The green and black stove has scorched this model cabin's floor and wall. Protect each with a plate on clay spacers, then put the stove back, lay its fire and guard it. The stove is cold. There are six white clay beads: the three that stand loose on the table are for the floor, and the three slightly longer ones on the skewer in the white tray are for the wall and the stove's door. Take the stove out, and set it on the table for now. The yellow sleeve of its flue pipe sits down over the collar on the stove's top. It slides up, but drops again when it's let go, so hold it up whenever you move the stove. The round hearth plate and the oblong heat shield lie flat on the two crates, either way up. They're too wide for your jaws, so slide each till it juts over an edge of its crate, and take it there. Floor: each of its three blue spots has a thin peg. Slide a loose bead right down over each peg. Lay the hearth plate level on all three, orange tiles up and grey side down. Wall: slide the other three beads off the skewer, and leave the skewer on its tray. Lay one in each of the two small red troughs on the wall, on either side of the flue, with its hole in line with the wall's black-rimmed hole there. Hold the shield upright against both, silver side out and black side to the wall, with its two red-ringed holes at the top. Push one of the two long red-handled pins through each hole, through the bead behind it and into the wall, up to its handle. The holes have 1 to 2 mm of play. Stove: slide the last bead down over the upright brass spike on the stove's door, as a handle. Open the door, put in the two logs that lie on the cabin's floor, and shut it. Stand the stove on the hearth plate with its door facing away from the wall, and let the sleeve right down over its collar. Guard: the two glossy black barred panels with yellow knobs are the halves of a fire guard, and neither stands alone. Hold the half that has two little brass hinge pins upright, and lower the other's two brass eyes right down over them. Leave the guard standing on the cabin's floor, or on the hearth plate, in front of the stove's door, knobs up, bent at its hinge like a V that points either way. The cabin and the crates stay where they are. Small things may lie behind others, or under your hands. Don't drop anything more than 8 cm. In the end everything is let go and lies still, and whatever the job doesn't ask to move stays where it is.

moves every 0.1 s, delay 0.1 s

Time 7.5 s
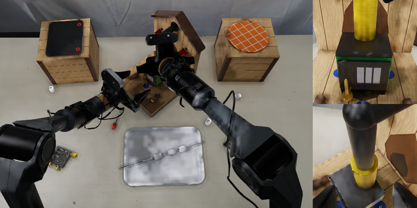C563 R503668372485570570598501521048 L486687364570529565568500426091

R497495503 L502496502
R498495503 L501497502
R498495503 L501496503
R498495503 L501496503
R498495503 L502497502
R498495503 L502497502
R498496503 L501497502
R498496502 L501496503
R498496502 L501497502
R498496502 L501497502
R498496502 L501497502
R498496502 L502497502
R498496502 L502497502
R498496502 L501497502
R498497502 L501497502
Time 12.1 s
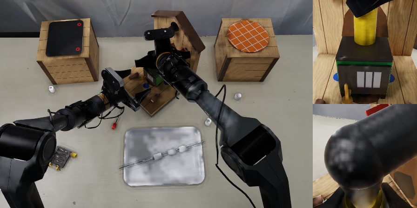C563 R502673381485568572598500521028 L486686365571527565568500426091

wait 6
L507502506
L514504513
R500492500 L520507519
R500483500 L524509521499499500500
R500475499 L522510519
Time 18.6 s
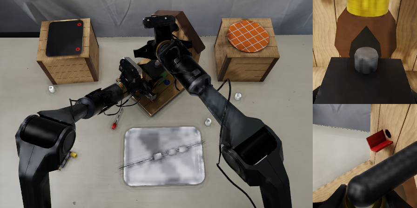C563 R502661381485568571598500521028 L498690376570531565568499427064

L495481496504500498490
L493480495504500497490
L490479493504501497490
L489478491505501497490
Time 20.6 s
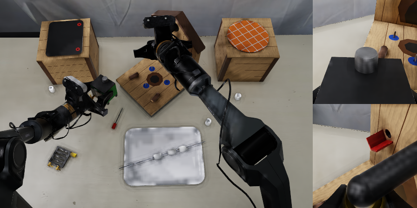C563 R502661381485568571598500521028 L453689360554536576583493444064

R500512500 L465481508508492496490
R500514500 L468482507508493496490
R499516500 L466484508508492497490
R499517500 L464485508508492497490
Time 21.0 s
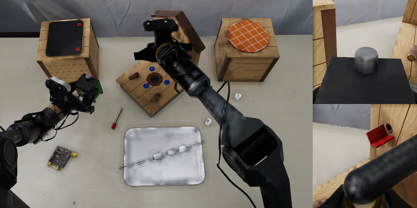C563 R502665381485568572598500521028 L440689362546535581588491454064

R499517500 L467486508507492497490
R500516501 L465486509508492497490
R499516501 L463485511508491498490
R499515500 L465483511509492498490
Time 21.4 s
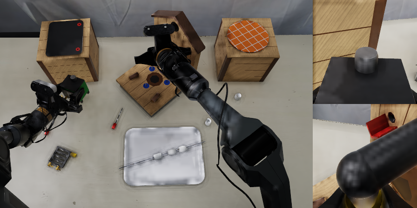C563 R502669381485568572598500521028 L428692362538536585592490463064

R500512500499500500520 L462481513510491499490
R500509500499500500520 L459481514510491500490
R500508500498500500513 L462481513510492500490
R502509499 L461481513510492501490
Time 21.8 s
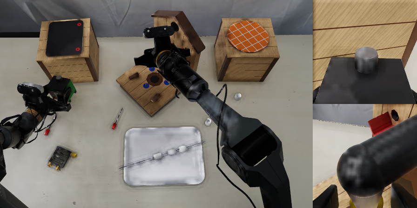C563 R501670382483566573598501522046 L415693363528536589596490474064

R502509499 L459482513510492501490
R502509499497501499500 L462482513510492501490
R502509499 L459482513510492502490
R503509499497501499500 L458482513510492503490
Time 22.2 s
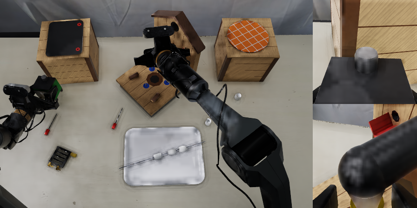C563 R501670382483566573598501522046 L402695365519535592598491483064

R502509499 L460482512510493504490
R502509499497501499500 L458482512510493504490
R502509499497501499500 L456483513509493505490
R503509499497501499500 L461482512509494505490
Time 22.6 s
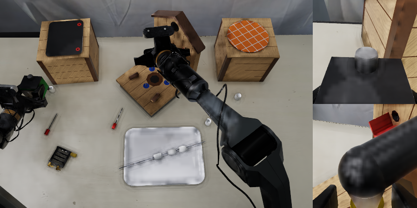C563 R501670382483566573598501522046 L390696367511534593599493491064

R504505493497501499500 L468488511509495505490
R505499487 L475494511509497505490
R506493480 L484500510508498504490
R507489477 L491499509509499503490
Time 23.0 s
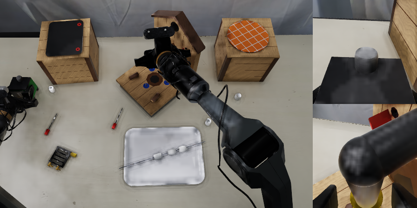C563 R501669379483567573598501522046 L381702367505535593600496496064

R506492482 L495490509510500503490
R507496485498502499500 L496493507508500502490
R508498487497502499500 L496497506506500502490
R507502490497502498500 L496500505505500501490
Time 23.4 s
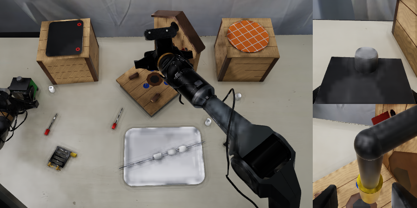C563 R502664374482566573597501522046 L380703369505531595600499495064

R506504494497502498500 L496502504505499501490
R505506496497502498500 L497505503504499500490
R505507496497502498500 L497507502
R505507497497502499500 L497507502
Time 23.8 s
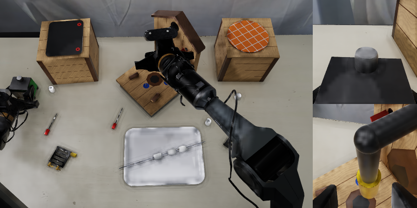C563 R502663373483566573598501522046 L380703370505527596600500495064

R505506497498501499500 L497507501
R505506497 L497507501
R504506498 L498507500
R503505499 L498507500
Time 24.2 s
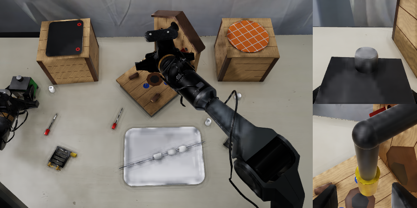C563 R503663373483567572598501522046 L380703370505526596600500495064

R503504499 L498507500499498501522
R503504499 L498507500499498500522
R503504499 L498506500500499500515
R503504499
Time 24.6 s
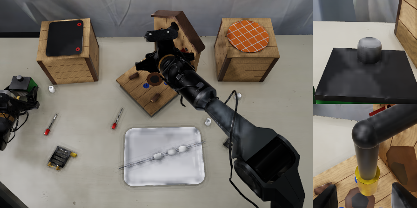C563 R503663373483567572598501522046 L379705369505528596600498496085

R503504499 L499497502
R503504499 L499496502
R503503499 L499496502
R503503500 L499495502
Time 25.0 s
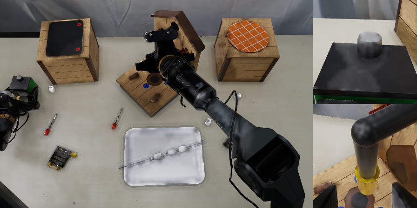C563 R503664373483567572598501522046 L380706369505529596600498496085

R502502500 L499495502
R502501500 L499495502
R502501500 L499495502
R502501500 L499495502
R502501500 L499495502
R502501500 L499493502
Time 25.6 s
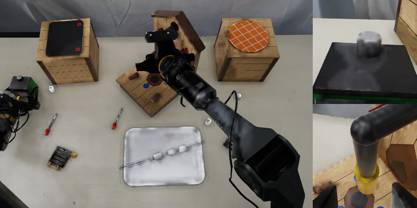C563 R503664372483567572598501522046 L380706369505528596600499495085

R502501500 L499491501
R502501500 L499490501
R502501500 L499488501
L499489501
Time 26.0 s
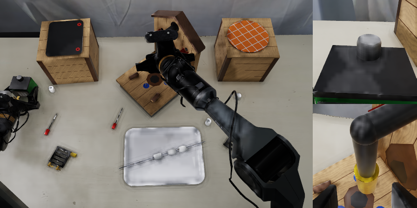C563 R503664372484568572598500522046 L379705370505527596600499496085

L499491501
L500494500
L500495500
L500495500
L500495500
L500495500
L500495500
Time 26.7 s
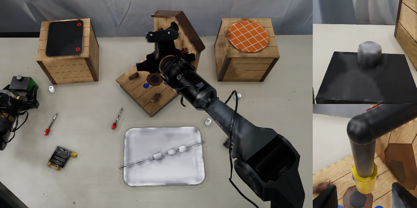C563 R503664373484568572598500521046 L379704370504526596600499496085

L500496500
hold
hold
hold
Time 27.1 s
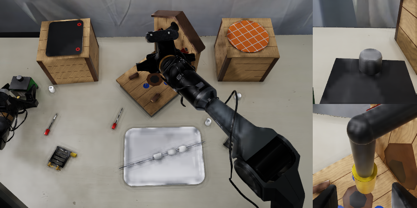C563 R503664373484568572598500521046 L379702370504526596600499496085

hold
R504507493497498501500 L500500489
R508514487494496502500 L500498479
R512523476492493506500 L501496468499500501500
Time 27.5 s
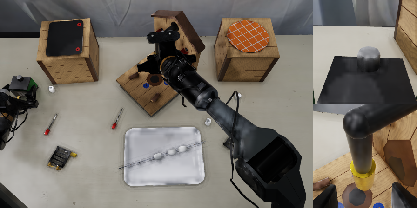C563 R505667370484570569598502521046 L380703367504528596600498496085

R513529468491490510500 L500494462
R513531461493491514500 L513492464497497501492
R512530458496494516500 L524492468493494500492
R513528459500500517500 L533496479489491501485
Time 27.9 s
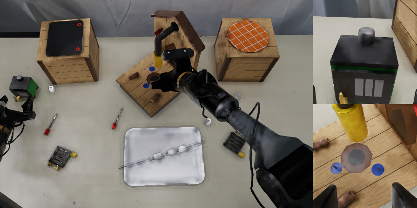C563 R512678356469575558595517527046 L383700355501532595600498499078

R516527462503506516500 L533502488486488501485
R524528469506513511500 L530507498484486501485
R527526477508515507500 L526509505483485500485
R519516487507512502500 L515507504488490500488
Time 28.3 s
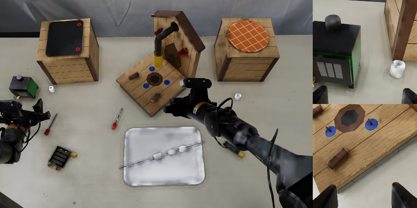C563 R520689343465570563594530518046 L394700354489547588599501512055

R523515490507514497500 L517507513488491498494
R529518488506516493500 L521505525488492497500
R536523485505518489500 L523503528491494496500
R537524483503518486500 L519502524494496496500
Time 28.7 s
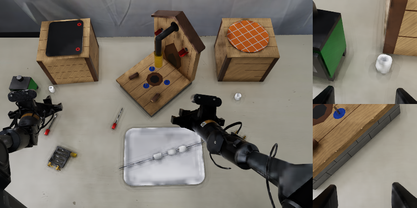C563 R529695338480567571596526503046 L402702359483559579598501520050

R536521483502517483500 L510503513496498497500
R536522481500516481500 L504505506497498499500
R531520482499513482500 L501505502
R526517484498510484500 L500505502
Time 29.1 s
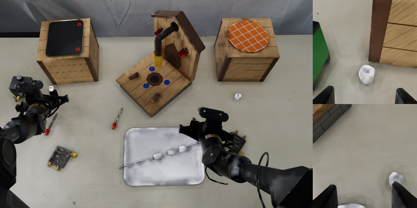C563 R539701332503568574598510486046 L404702362483561577597499522050

R517511490499506489500 L500504503
R510507495499503493500 L500504503
R506505498500501495500 L500504503
R504504499500500496500 L500504503
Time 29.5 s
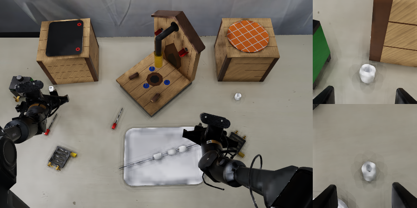C563 R543702330512568573598504481046 L404702362482561577597499523050

R503504499500500496500 L500504503
R503504499499500496500 L500503503
R503504499499499496500 L500502502
R503504499500499497500
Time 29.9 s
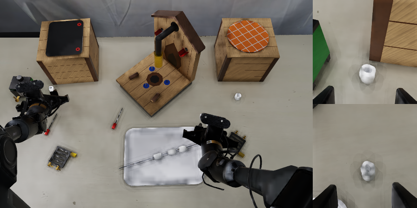C563 R543702330512568573598503481046 L404703362482562577597500523050

R503504499
R503504499
R502503500
R502503500500500497500
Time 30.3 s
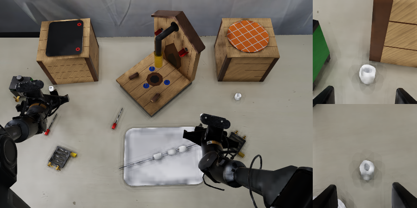C563 R543702330512567573598503481046 L404703362482562577597500523050

R502503500500500497500
R502503500500500497500
R502503500
R502503500
R502503500
R502503500
R502502500
R501502500
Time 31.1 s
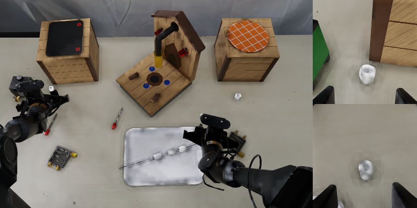C563 R543703330513567573598502481046 L404703363482562577597500523050

R501502500
R501502500
R502502500
R501501500
R501501500
R501502500
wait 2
R503507507
R504513514
R505517521
R503518526
R500515523
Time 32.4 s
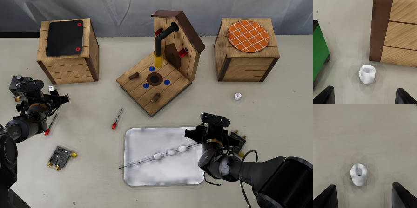C563 R546708334515567572598499480046 L404703363482562577597500523050

R498512518
R497508513
R497507510
R497504507
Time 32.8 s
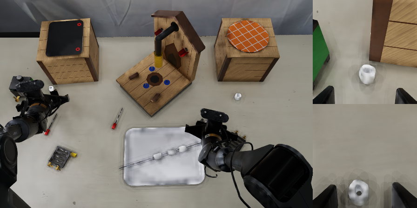C563 R546712339515567573598499481046 L404703363482562577597500523050

R497502505
R497501503
R497501503
R497501503500499501495
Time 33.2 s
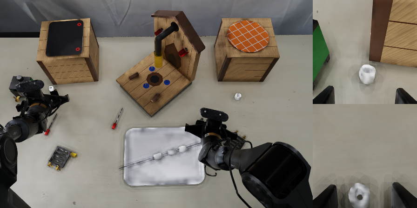C563 R546712339515567573598500481046 L404703363482562577597500523050

R497501503500499501495
R498501502500500501492
R498501502499500501492
R498501502499500500492
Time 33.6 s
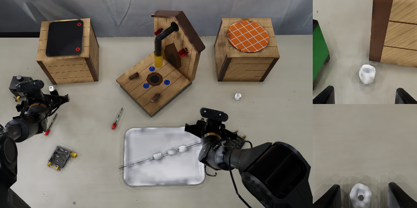C563 R546712339514567573598500481037 L404703363482562577597500523050

R498501502500500500492
R498500502500500501492
R498500502500500501492
R498500502500500500492
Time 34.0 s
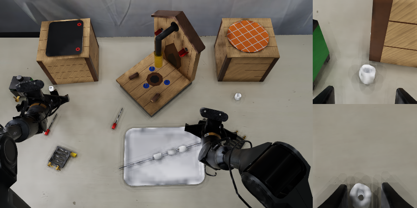C563 R546712339514567573598500481026 L404703363482562577597500523050

R498500502500499500492
R498500502500499500492
R498500502500500501492
R498500502500500501492
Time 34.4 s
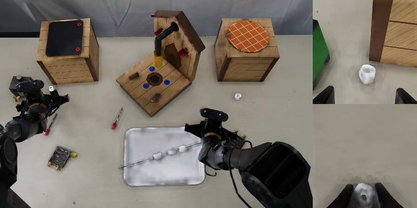C563 R546712339514567573598500481017 L404703363482562577597500523050

R498500502500500501495
R498500502500499500495
R498491503500499501506
R499481503
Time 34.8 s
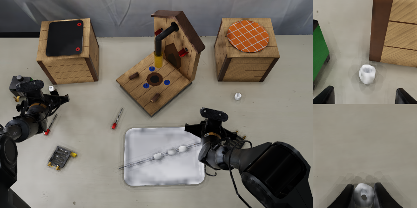C563 R546712339514567573598500481016 L404703363482562577597500523050

R502468511504498503500
R505460518507497506500
R504456524510493509500
R500454527512490511500
